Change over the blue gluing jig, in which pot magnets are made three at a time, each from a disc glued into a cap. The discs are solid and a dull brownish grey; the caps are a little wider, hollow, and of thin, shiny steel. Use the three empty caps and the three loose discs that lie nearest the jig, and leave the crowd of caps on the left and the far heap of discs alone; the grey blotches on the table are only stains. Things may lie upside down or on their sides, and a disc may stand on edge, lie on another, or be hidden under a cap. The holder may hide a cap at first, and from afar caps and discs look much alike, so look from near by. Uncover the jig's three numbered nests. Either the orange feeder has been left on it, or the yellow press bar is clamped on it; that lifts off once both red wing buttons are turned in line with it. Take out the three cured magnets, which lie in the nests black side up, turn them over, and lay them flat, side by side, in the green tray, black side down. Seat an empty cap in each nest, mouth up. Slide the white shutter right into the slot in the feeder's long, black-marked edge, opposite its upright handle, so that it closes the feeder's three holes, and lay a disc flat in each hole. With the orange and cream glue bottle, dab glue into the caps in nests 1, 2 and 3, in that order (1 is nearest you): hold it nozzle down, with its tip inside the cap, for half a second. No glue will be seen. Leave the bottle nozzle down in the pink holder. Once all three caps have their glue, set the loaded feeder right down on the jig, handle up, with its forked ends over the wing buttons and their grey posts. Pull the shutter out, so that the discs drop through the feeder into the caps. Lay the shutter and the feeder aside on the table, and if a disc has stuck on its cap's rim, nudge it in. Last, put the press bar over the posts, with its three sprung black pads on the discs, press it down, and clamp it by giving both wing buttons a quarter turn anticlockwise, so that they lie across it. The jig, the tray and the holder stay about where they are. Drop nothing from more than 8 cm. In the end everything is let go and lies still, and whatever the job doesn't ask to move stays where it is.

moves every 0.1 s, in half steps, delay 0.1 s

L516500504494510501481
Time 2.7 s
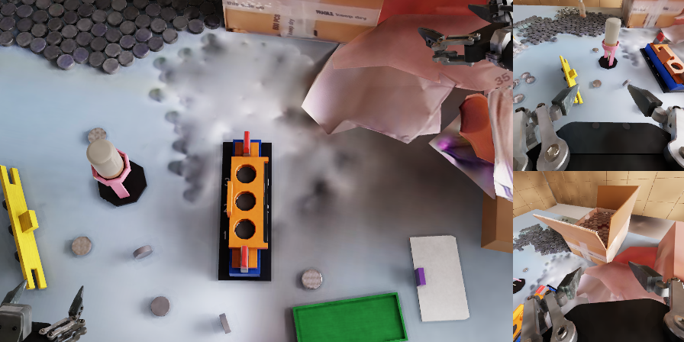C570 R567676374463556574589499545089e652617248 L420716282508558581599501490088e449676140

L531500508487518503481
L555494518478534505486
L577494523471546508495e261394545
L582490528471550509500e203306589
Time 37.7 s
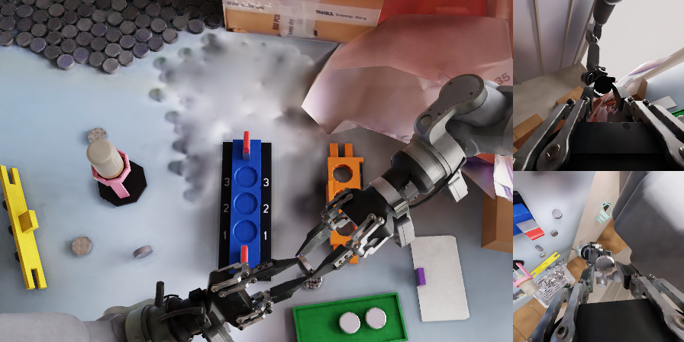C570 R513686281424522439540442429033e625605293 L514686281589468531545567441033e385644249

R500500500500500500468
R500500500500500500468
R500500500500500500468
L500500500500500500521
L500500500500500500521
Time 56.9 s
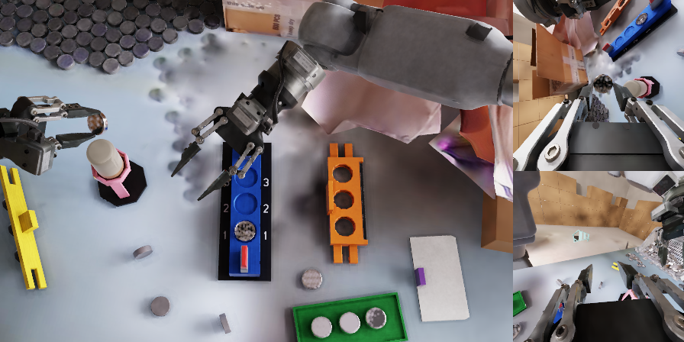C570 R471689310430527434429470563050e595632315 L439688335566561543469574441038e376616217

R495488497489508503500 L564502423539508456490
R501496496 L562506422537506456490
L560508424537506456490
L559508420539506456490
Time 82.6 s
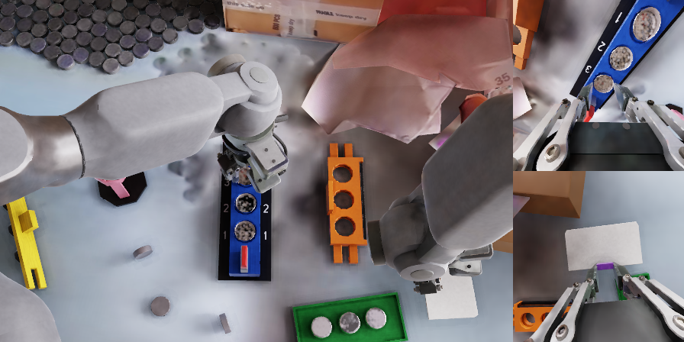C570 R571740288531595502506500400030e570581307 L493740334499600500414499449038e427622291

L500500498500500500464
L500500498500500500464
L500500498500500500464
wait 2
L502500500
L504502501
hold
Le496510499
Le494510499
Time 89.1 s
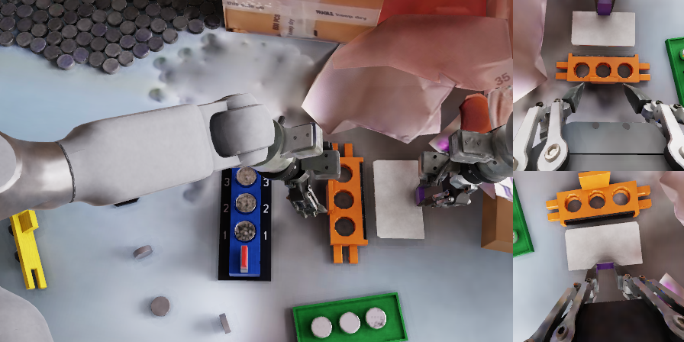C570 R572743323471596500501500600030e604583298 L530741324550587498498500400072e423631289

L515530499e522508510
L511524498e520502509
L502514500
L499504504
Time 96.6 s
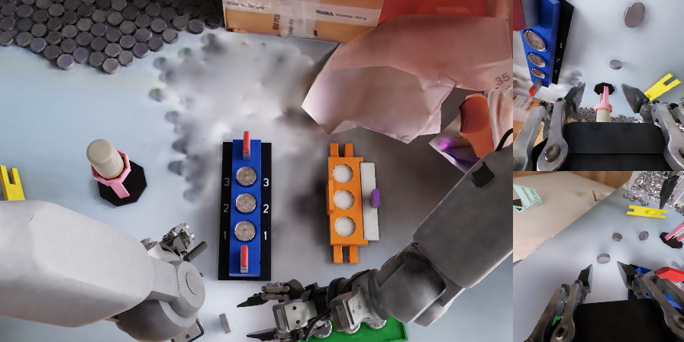C570 R491739268422561491469474592049e589621317 L454728296482589541412504453068e433577276

R507508506 L463548493498510510500e586530545
R507508504 L477516501
R507508504 L497500505
R507508504 L497500503
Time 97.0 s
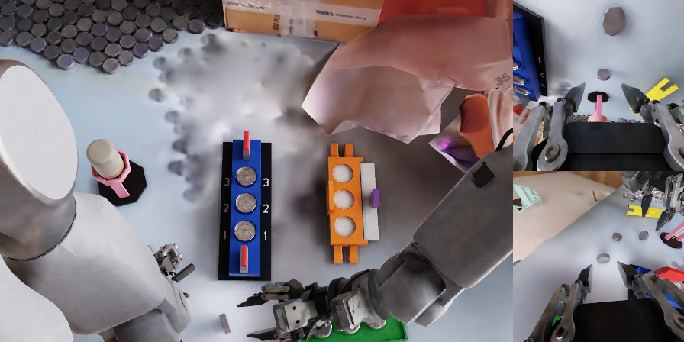C570 R491739268422561491469474592049e589621317 L449734296480589541410500456068e448580284

R507508506
R507508506
R505508503
R505506503
R505506503
R505506503
R505506503
R505506503
R506506501
R504504501
hold
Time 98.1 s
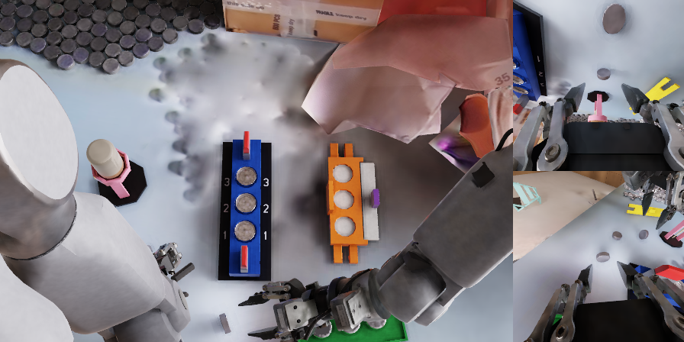C570 R492740269422562491469474591049e589621317 L449734296480589541410500456068e448580284

hold
L500496498494506509482
R501504502499502498500 L499492496488512518482
L506486499479518528487e487496495
L504482499472522539495e485508503
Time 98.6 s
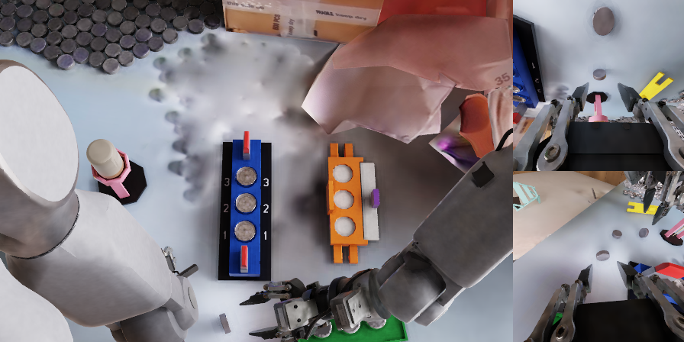C570 R492741269423563492469475592049e589622317 L447733294472589535408486462053e448580283

L513488505483516527500
L516500504490510514500
L506512499503502497500e453532509
L507520504517492479500e413544502
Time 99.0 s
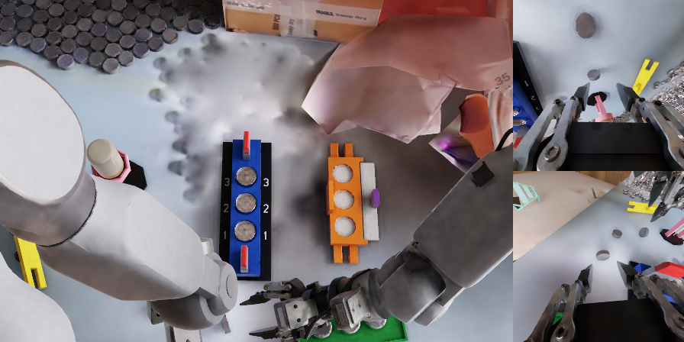C570 R492741269423563492469475592049e589622317 L448732296462587531408469474051e442585284

L500528492524482471500
L498534489527480463500
L495526486519486472500e238674400
L495522488516482475500e292654390
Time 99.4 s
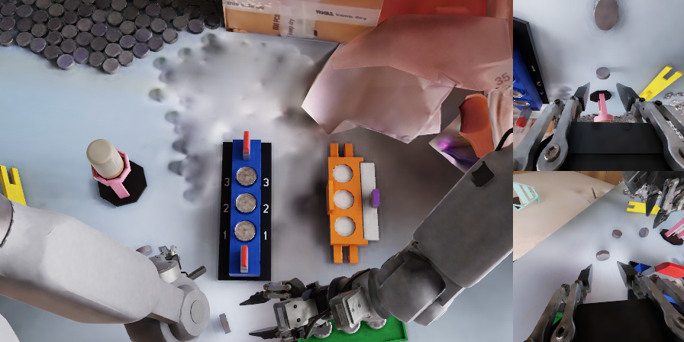C570 R492741269423563492469475592049e589622317 L449736297476587543407493463051e417599279

L495514486508486485500e401586433
L503508486499496496500
L508498500
L504498499
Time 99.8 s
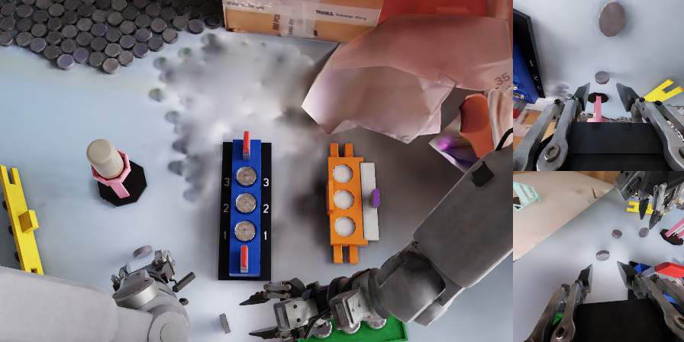C570 R492741269423563492469475592049e589622317 L448738295478587545409499458051e398613269

hold
hold
hold
hold
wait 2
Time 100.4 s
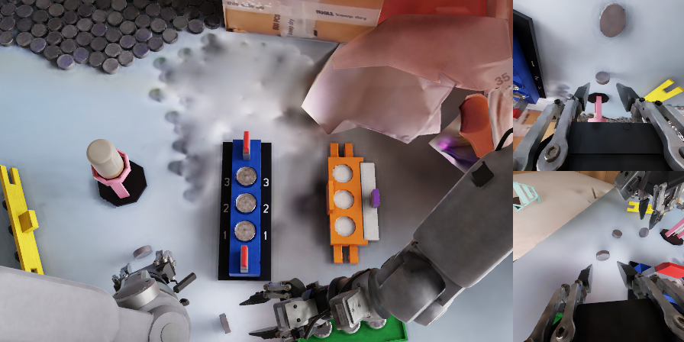C570 R492741269423563492469475592049e589622317 L448738295479587545409499458051e398614269

hold
R486510499500494500500 L498514508
R474520498500488500500 L492530515
R467524498501490502500 L489536518e477550484
R468524496500494502500 L488536516e471556476
R475520494 L491532512
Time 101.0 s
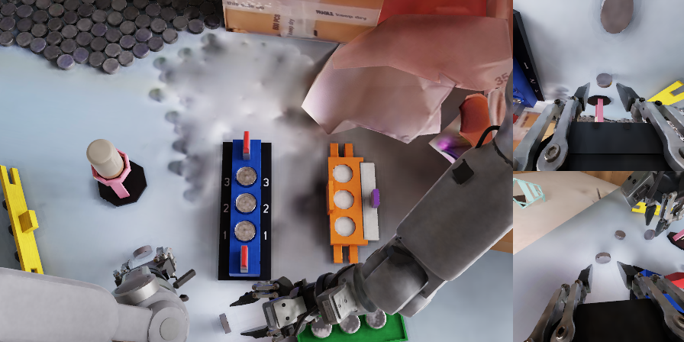C570 R487745269423563487464474590049e584624318 L447743298479587545409499459051e396619268

R479516495 L493524513
R489508495 L494512509e487524485
R497502497 L497504503e487520485
hold
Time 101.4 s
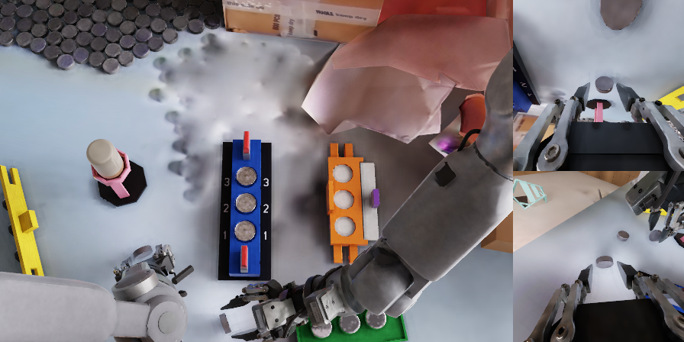C570 R484747268423562486463475589049e581627319 L446747299479587545409499458051e393624265

hold
hold
hold
R500500500500500500460 L500502500500498500460
R500500500500500500460 L500500500500498500460
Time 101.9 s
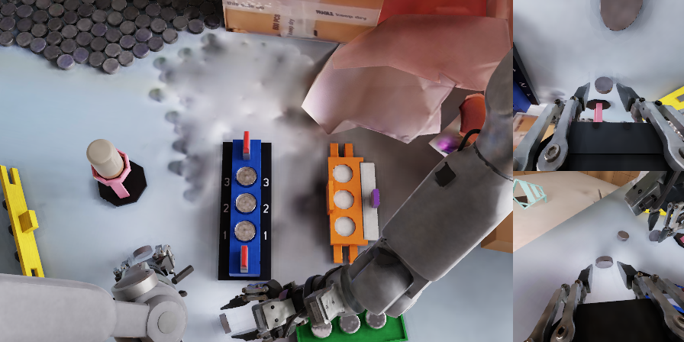C570 R484747268423562486463475589045e581627319 L446747300479587545409500458046e393625265

R500500500500500500460 L500500500500500500460
R500500500500500500468 L500500502500500500468
R500500500500500500468 L500500500500500500468
R500500500500500500468 L500500500500500500468
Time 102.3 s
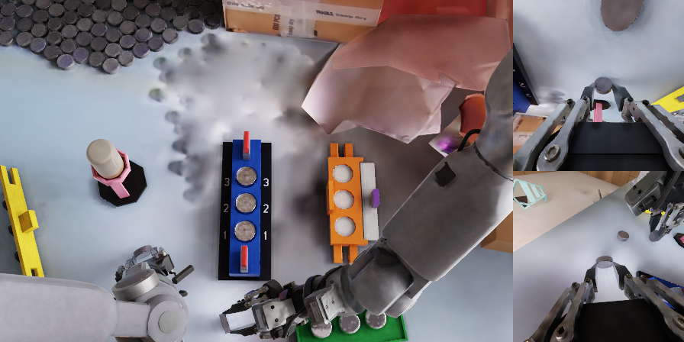C570 R484747268423562486463475589032e581626319 L446747300478587545409499457033e392625264

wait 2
R500476500 L500476500
R500452500 L500452500
R503414505504498499490 L508446500500488484490e452494427
R506388510507496498490 L517454498497476468490e437512396
R513386522514490495490 L521468497496466458490
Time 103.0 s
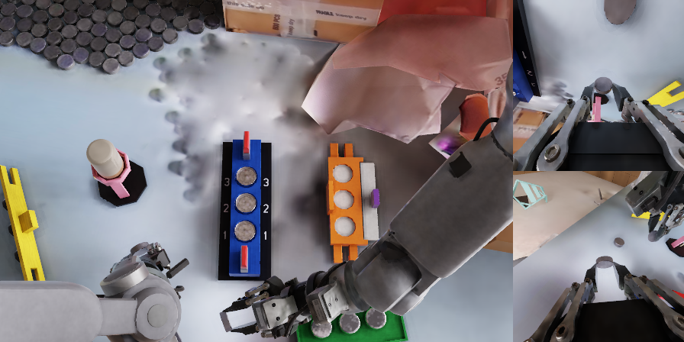C570 R485733269425564486462474589032e584612316 L447739298484590541414507449033e386623253

R521398534522484493490 L527476500495462453490
R532428553531478489490 L521480499493460453490
R543452562537474484490 L520480503495460453490
R551470572542472481490 L517480504495460453490
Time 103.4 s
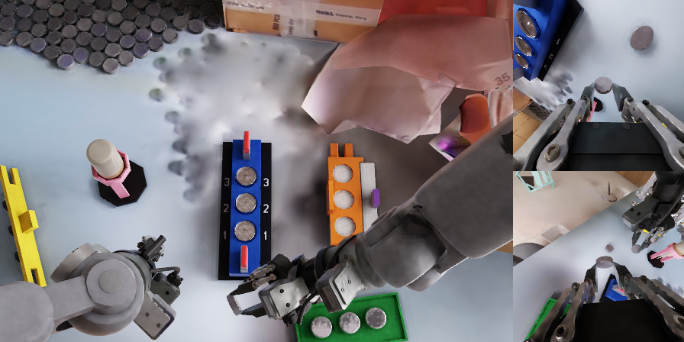C570 R492718277432573488446462575032e588588307 L452735297506594534439530427033e378626232

R554478573544470482490 L518480500493460453490
R557486578546470480490 L516482502494460455490
R559492578546468478490 L514482501494460455490
R561496579547466476490 L515484497493460453490
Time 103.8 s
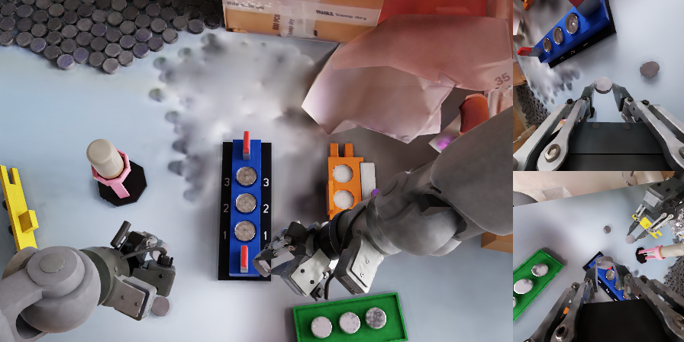C570 R503716291445584498425452546032e585571297 L458731296528590534476541412033e375628215

R562498583547468476490 L515484499493460453490
R563500581547468476490 L515484497492460455490
R563502579547468476490 L513484497492460455490
R564506577547468476490e488490491 L515486496493460453490
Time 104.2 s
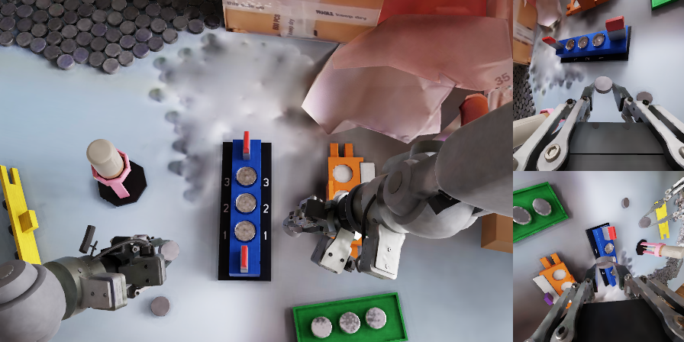C570 R515716308458589517411456508032e578563291 L462726296548578541517537409033e375629202

R565512573545468476490e497504505 L514488495490460454490
R561520570542468479490 L515490489488460454490
R564528567543468477490 L516488492490460454490
R568550568543470475490e462556557 L517492490490462456490
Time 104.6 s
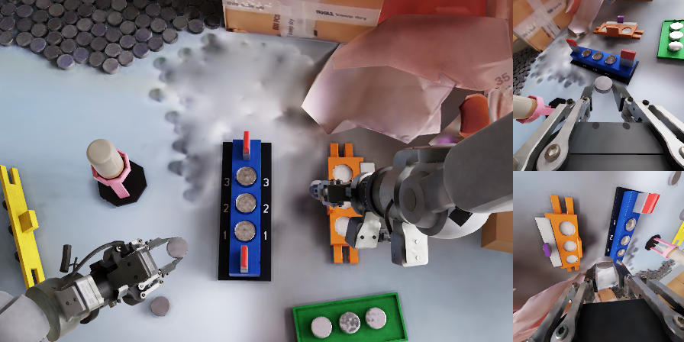C570 R527718324464585538408474472032e573566295 L466722296558562553554519418033e376628194

R567568564541470477490e465586578 L517492490492466457490
R559590553533476481490 L513496491493476469490
R555602544529478480490 L504502491494484482490
R536584521514490491490e609614551 L503498497498492491490
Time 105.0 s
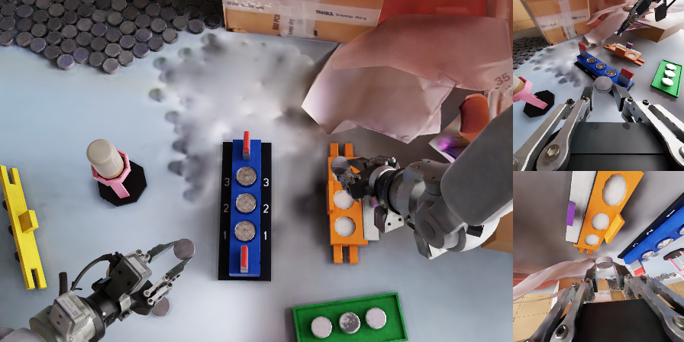C570 R537733336467578554415500448032e571582306 L469720296561550562571502429033e377628192

R517560506e573580528 L503502495
R504532501
R500510500
hold
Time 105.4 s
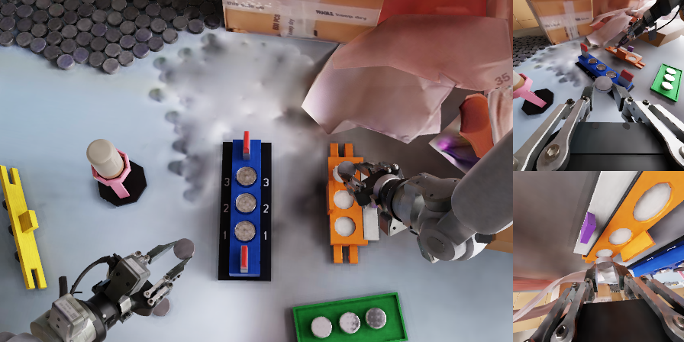C570 R539740337467577555415500448032e582594312 L469721295560550562572501430033e377628192

hold
hold
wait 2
R498514501
R495526505
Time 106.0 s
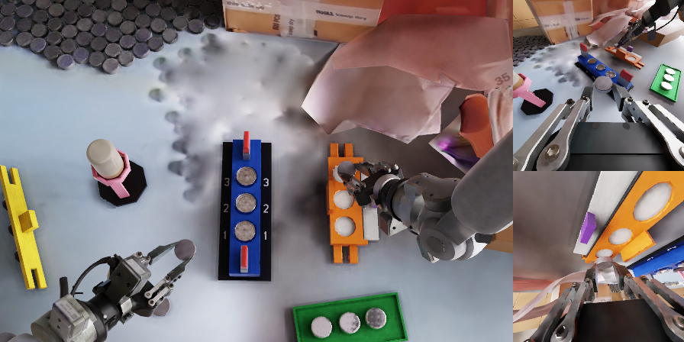C570 R539741338467577555414500448032e584596312 L469721295560550562572500430033e377628192

R496528501e531536508
R498522500e545534501
R502512500
R500506500
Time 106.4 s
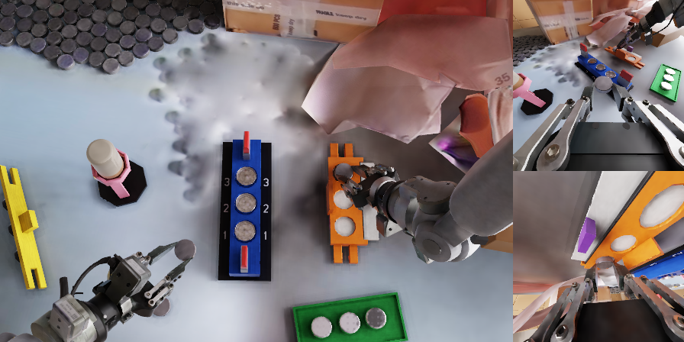C570 R539745338467577555415501448032e587600313 L469721295560550562572500430033e377628192

hold
hold
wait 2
R500500500500500500514 L521494505
R500500500500500500510 L545486511
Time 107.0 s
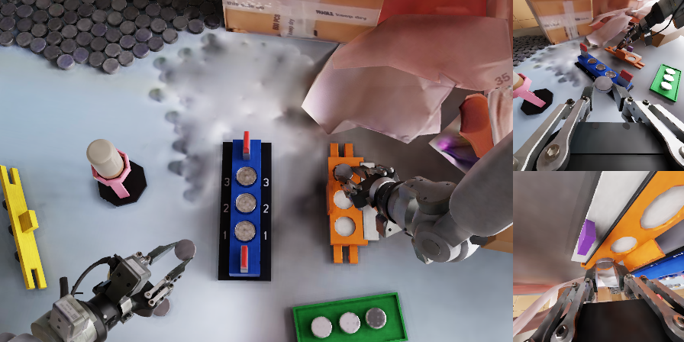C570 R539746338467577555415500448033e589601313 L470721296560550563572500431033e376629196

R507482487500500500508e547492483 L588478517
R515462473e567480471 L616476524
R524448467488518505500 L632480524e502520679
R531444464477530509500 L632486524e523520703
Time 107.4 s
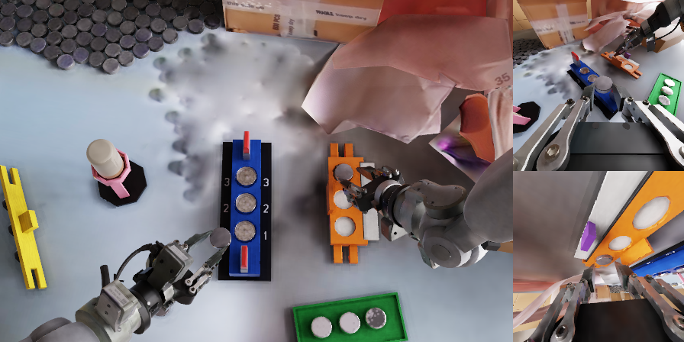C570 R542740333469579554412498452041e600598307 L490717301559550563573500432033e377634217

R527452472472540514500e611466424 L626494522
R528466476468546515500e609484423 L626498522
R523470481467548517500 L623508526e589542670
R523470483467548517500 L619518529e604536657
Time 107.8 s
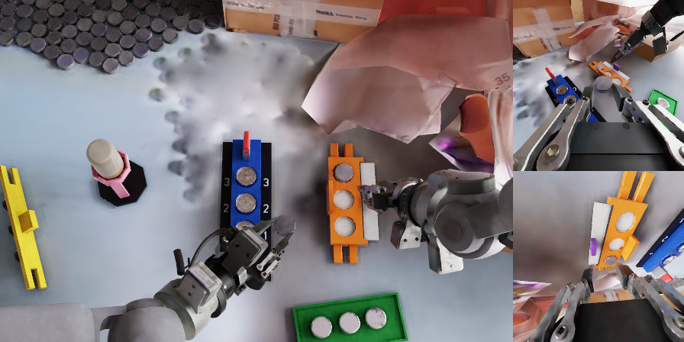C570 R550734326478588541403483485041e617592294 L516718305560550562572499431033e388642253

R525474483468548515500 L605542527
R526474486468548515500 L594560529
R526476486468548515500 L574582524e600550573
R530476489470548515500 L560590523e596540562
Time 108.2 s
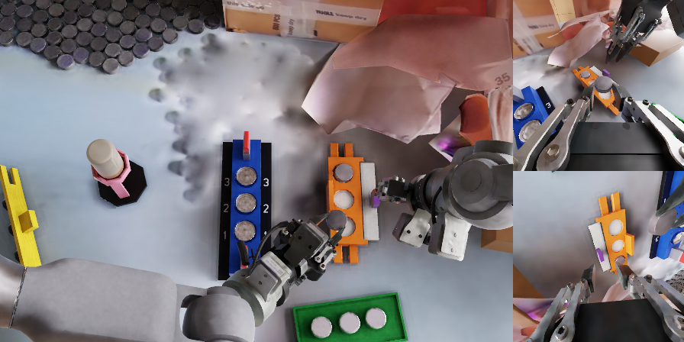C570 R555731321480595526405475521041e628592283 L534727309561550562571499430033e405651273

R532480485468548515500 L527576515
R533480483468548515500e532504452 L503556511
R532480485468548513500e527502457 L496526507e531486526
R537482484466548512500 L499508504e535468535
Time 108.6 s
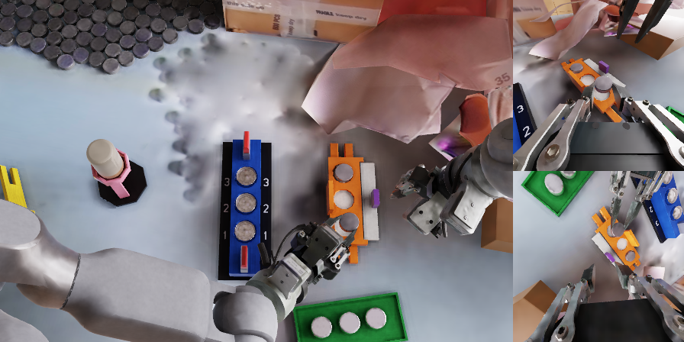C570 R562727315476597506425477562041e637594271 L539741311560550562572499431033e417655281

R535482484466548514500 L499498506
R535484484466548512500 L499500504
R534484486469546511500 Le527474523
R532486485470544511500 L501498504e533468526
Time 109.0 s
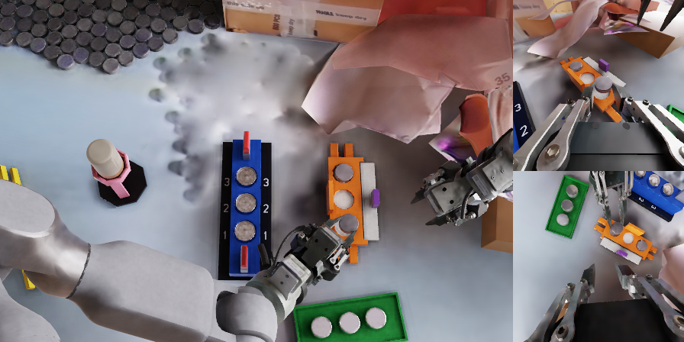C570 R568723309466594491453492588041e642596263 L540740311560550562572499431033e421651285

R525490490479532509500 L499498506
R520496495486522505500 L497500505
R509498498493510502500 L499498504
R504500499 L499498504e511492507
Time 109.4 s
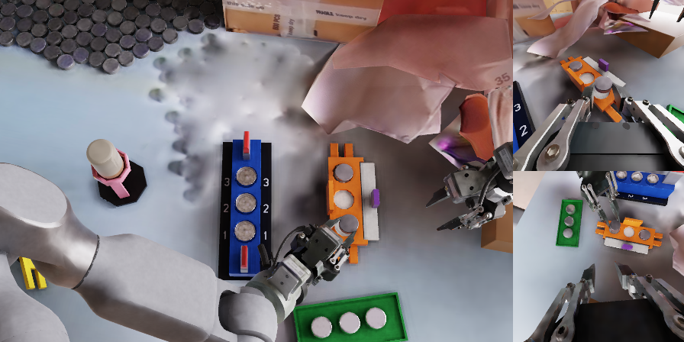C570 R571722308460591487469500595041e644597260 L539740311560550562572500430033e424648287

L501498504e511492507
L501498504
L499498504
L499498504
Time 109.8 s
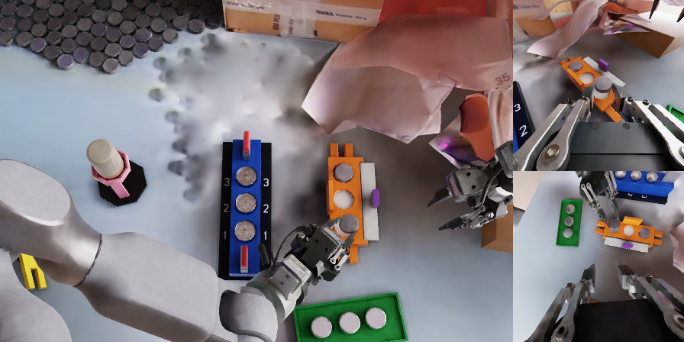C570 R571722308460591487469500595041e644597259 L539740311560550562572500430033e425648288

L499498504
L499498504
L499498504
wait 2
L501512504
L499524504
L500528500
L500522498
L502516499e519502509
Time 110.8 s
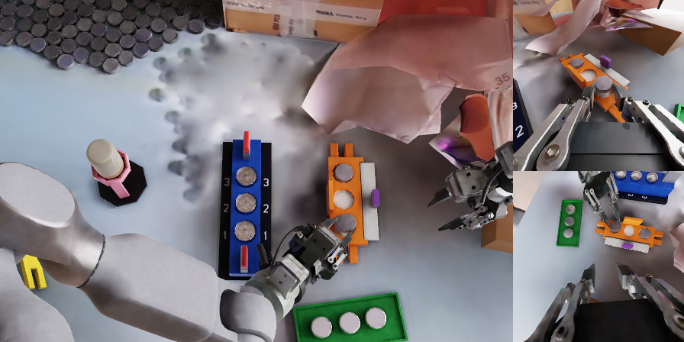C570 R571722308460591487469500595041e644597259 L539744312560550562572500430033e426649288

L502516499e520500509
L500510500
L498508500
L496508499
